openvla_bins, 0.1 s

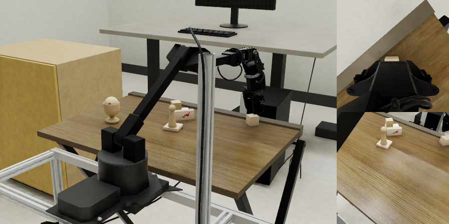R 247 -14 1217, 16 92 37, 28 32 -91, 41. Camera 449, 0 -94 -33

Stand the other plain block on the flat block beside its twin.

128 128 128 127 126 128 203
